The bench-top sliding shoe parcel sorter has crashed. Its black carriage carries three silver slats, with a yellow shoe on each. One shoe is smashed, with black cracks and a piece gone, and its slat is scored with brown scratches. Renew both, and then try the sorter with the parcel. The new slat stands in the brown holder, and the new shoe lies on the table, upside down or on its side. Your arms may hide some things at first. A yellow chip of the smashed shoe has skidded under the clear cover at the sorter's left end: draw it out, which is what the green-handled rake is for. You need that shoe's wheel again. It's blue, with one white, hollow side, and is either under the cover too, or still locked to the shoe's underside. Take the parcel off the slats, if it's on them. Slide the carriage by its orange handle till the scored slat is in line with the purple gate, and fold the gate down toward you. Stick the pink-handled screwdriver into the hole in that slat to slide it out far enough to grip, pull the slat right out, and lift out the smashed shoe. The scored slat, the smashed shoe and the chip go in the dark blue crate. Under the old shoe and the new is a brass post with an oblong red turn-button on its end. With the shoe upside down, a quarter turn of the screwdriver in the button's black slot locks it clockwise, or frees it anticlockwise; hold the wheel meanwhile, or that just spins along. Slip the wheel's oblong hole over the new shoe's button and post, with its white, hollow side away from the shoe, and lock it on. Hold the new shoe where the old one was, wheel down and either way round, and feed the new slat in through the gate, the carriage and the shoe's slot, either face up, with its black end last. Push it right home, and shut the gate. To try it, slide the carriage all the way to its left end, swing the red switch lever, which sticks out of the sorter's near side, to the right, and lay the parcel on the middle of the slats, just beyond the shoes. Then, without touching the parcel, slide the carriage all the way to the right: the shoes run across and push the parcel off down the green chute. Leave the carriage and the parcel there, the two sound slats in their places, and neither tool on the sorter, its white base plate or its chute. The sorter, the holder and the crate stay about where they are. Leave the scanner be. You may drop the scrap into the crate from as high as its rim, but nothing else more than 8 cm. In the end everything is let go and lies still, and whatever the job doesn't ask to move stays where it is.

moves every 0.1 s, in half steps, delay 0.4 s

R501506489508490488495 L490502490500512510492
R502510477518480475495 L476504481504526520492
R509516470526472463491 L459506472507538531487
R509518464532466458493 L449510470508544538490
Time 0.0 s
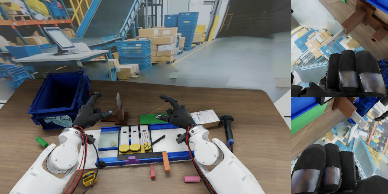C546 R513632354402503517482494402093e577609240 L456631359586517548451507587094e412608230

R511520463531466456491 L445510468506546542486
R508518462531466456493 L448510468506546542490
R507516461533464455490 L446508469508548540488
R507514461533464455493 L447508471506548539491
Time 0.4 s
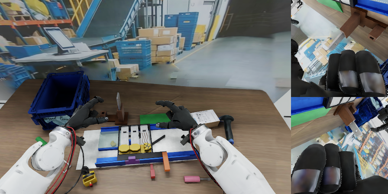C546 R514636346405530498507517402079e584605242 L450632352591536521480495598072e401602233

R507514461534464456491 L447508471508546540493
R504512461532464458493 L450506471509546539500
R504514461531464456494 L450506471508546538494
R504512461534464456500 L449504472508546538495
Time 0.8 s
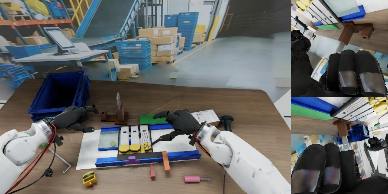C546 R515640339420558487536530412066e591600245 L441634345582557495513490599056e391593239

R502512459534464456500 L457502476507540533495e453408549
R502512459531464456500 L461502478504534530500
R502512459532464458494 L466506481502526524500
R503514456534464456494 L478502489501516514500
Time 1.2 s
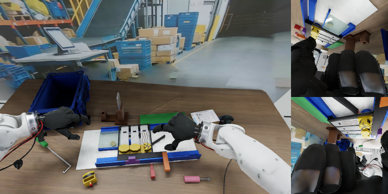C546 R517644331447584487567532433056e597595247 L432637337557578474549492587047e385583246

R501514455531464456495 L489500496501508507500
R500512456531464456500 L496498501
R499512462528466461500
R498510463524470467500
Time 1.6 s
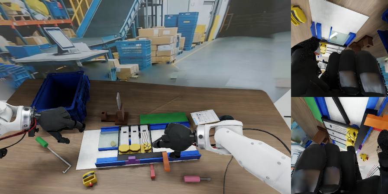C546 R518648321484599502592516464049e602589248 L427637333539586467565499576043e379570254

R500506474518480478500 Le497484505
R499504483510488487500 Le495482507
R502502493505494493500
hold
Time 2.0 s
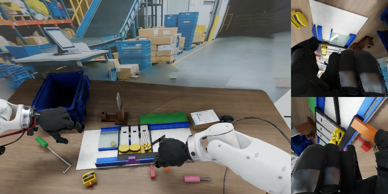C546 R519651315507598520599496485046e604586248 L426637334538587467566500575043e379567255

hold
hold
hold
hold
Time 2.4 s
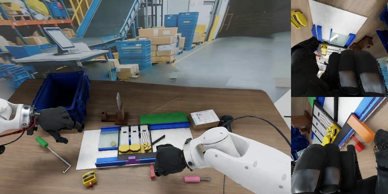C546 R519651312512596525599491490046e605585249 L426637334538587467566500575043e379566255

hold
hold
hold
R500526500500500500492 L471508503508496509500
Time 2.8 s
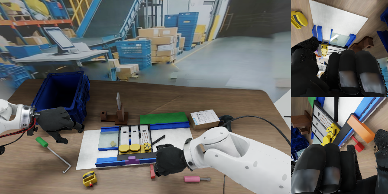C546 R519651312512596525599490490046e605585249 L426637334538587467566500575043e379566256

R500552500500500500492 L444516505514494520500
R502556496499500498494 L412526503520492530500
R502546493 L399530506526490535500
R499526496497500500486 L392532504528488537500
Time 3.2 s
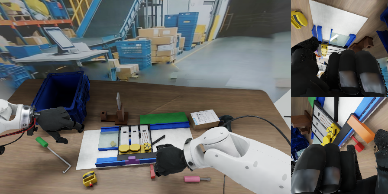C546 R519654313512596526599491490040e604586249 L422638335534590471565500576043e377564253

R499512496497502500487 L393534503525490536500
R499504498498502501485 L408532498521492532500
R499502498498500501490 L423528498517492527500
R499502498500500500493 L451520497510494518500
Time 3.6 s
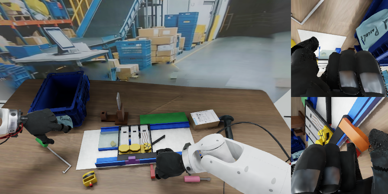C546 R519661313512596526599490491026e603587249 L404643337514599490559500581043e374561248

R499502498500500500493 L469514494506498511500
R469502497500500500493 L486508496
R439500496 L496506495
R434500495 L500504497
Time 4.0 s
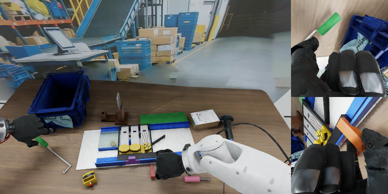C546 R519661313512596525599490490019e602589249 L387647338494600505554499584043e373558244

R442500496 L500504497
R458500496 L500504497
R472500497 L500504497
R486500499 L500504497
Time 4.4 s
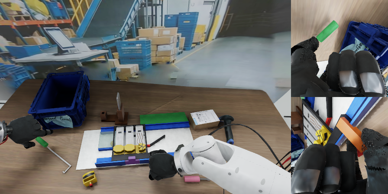C546 R509662312512596525599490490019e598592251 L386648338493600505554499584043e372558243

R494500499
hold
hold
hold
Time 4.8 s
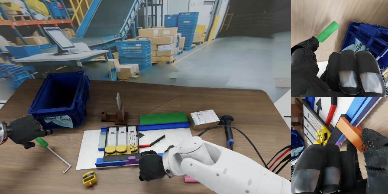C546 R504662311512596525599490490019e594595252 L386648338493600505554500584043e372558243

R498498501500500500514 L503522500
R499494506 L504544499
R501492507500500500506 L506558495497500500493
R501492507 L505558496497500500493
R501464507 L503546497
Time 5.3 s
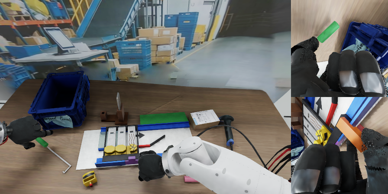C546 R504662311512596525599490490020e594595252 L386650338492600506554499584043e373559244

R499436506 L503534497
R492444512497510505505 L500516500500498500481
R485466513489520509505 L500506500500498500481
R473488514477536516500e476522496 L497500500500500500478
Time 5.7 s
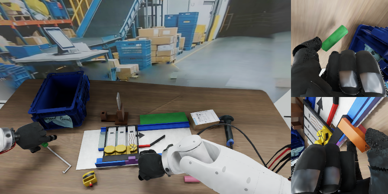C546 R504659312512596524599490491027e594595253 L387660337493600505554500584036e375564247

R466496518469548523500e465530492 L498500501500500500484
R465504521468552524500 L500500500500500500485
R460506520466554525500 L500500500500500500485
R466506518468550521500
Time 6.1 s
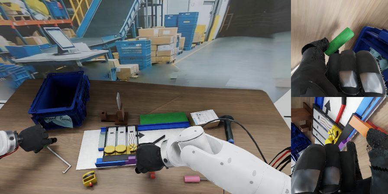C546 R500651314508599513597495476030e591597252 L387663337493600505554500584018e376566248

R470504517473544520500
R479504512480530514500
R489504506488518507500
R497502505495510504500
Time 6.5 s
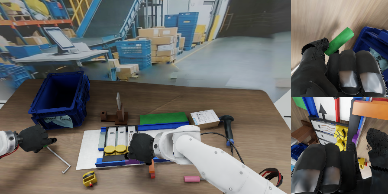C546 R492651318491599489582501443030e583604250 L387663337493600505554500584018e376566248

hold
hold
hold
hold
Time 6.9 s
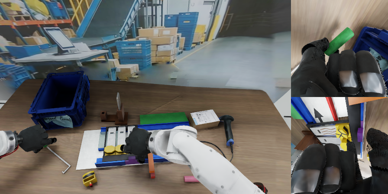C546 R488652319482597482572500431030e577607247 L387663337493600505554500584018e376566247

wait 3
R503522500 L504480499500498500490
R503546500 L507462499
R503542487 L516466510500476500490
R501526479 L525480521498454501490
R500510469 L548494523497446500490
R503506456 L553498529497440500490
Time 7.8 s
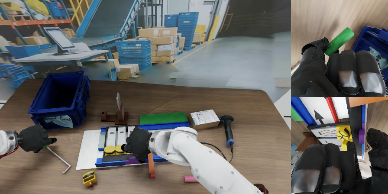C546 R489656320481597482571501430030e577608246 L387660337493600504553501585018e375565247

R503508453 L557500528497446497490
R503510456 L553500526497454497490
R501516460 L535498520499468498490
R501522463 L527496517502480499490
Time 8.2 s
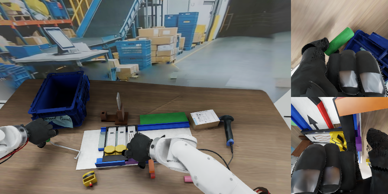C546 R489658315481597482571501430030e578608243 L392658342490599498514503599017e375564246

R500528466 L510496510500490500490
R502530467 L508496504
R501528476 L501494504
R502524483 L501496504
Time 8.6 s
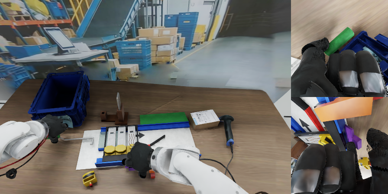C546 R490662308481597482571501430030e581608238 L400658346491599494488504599017e378569250

R502484493 L500496503
R499446498 L500496503
R488414526501498502506 L500496503
R478402549503498500506
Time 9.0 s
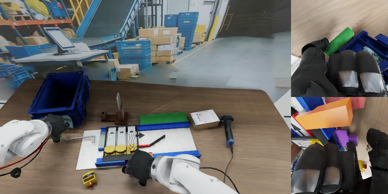C546 R490666304481597482571501430030e581608236 L400658346492599494487505599017e378570250

R474404560504500502505
R474414553
R484442537
R489460525
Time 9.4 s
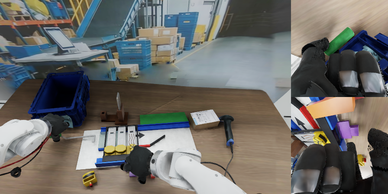C546 R489653307483596480572498430035e580608239 L400658346492599494487505599017e378570250

R496482511
R497490505
R498496501
R498496501
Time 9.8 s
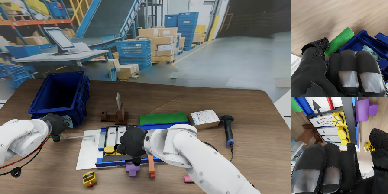C546 R485640315482596481572500430037e576608246 L400658346492599494487505599017e378570250

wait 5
R535508492498512501500 L511510501500498500490
R570516484498524504500 L523520502500494500490
R609530475495536507500 L538520505
R628534470494544508500 L543514508
R635540466494546508500 L549508512497504500490
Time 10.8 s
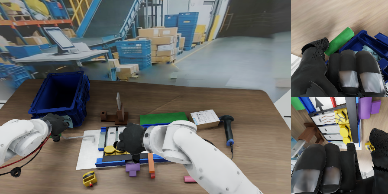C546 R487639315480596482570501428037e579607243 L401658347492600494486504599017e379571251

R633538463494544508500 L551502515
R636540463494544508500 L561500514500506500490
R636538463495544507500 L568502514502506499490
R624536465494540505500 L574502511502506499490
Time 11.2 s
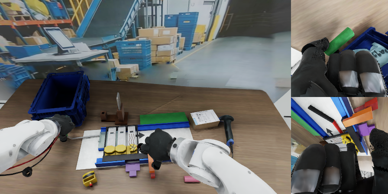C546 R514646311468594488542503409037e592600223 L410660349492599493486506599017e382575255

R611532468494536505500 L573502513
R580526478494526502500 L559500511500504500490
R551520484496516501500e510476481 L542500507
R522508492500506500500e509486495 L520502483
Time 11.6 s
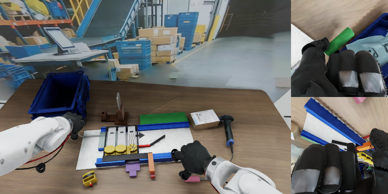C546 R536651306460591496516502401037e600590209 L421661351492599494488505599017e386577258

R511506494 L511502460
R503502497 L503506451
R503502497 L501508457
R503502497 L476506474
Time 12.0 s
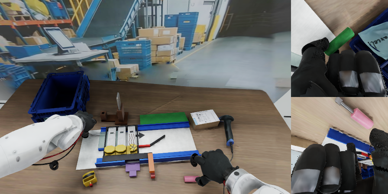C546 R547654303457590499502500400037e602585202 L430660350492600494490505599017e388579260

L448504484
L428502492
L427504493
L424504493
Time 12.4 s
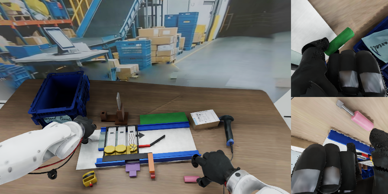C546 R547654302458591499503500400037e602584202 L427660344492599494491505599017e385577256

L423504491
L424504493
L424504493
L440502493
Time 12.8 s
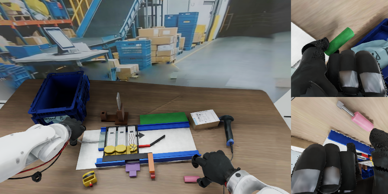C546 R548654302458591499503500400037e602584202 L415660343492600494491505599017e381574252

L455502493
L481504495
L492504496
hold
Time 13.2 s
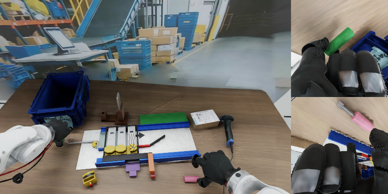C546 R548654302458591499503500400037e602584202 L401660342492599494490505599017e377570249

hold
hold
hold
hold
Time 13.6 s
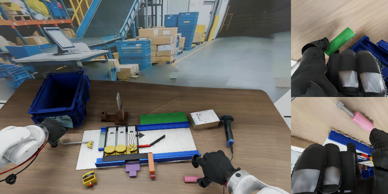C546 R548654302458591499503500400037e602585202 L399661341492599494490505599017e376568248

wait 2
R497524500500502500500 L500478503
R496546501500504500500 L499454506
R492556499498506501500 L480454501
R490556500498506501500 L462470492
R490544500498504501495 L431490476
R493530501498502501495 L412500466
R496516501501502502493 L414512465
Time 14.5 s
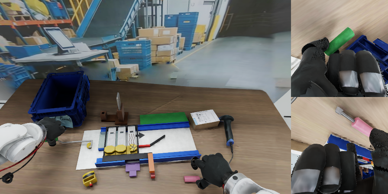C546 R548663302458591501500501400037e599588202 L396654341492599494490505599017e375564245

R496510501501500502495 L432518471
R496506501498500501484 L463532481
R496502501498500501486 L478542489
R494500499501500502483 L495538494
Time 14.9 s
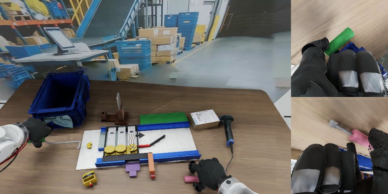C546 R547669302458591501498500400031e597591203 L383654336492600495490505599017e373560242

R494502499501500502486 L500526497
R496502498498500501486 L497510500500502500514
R496502498498500501486 L493500498
R496502498 L487496497500502500517
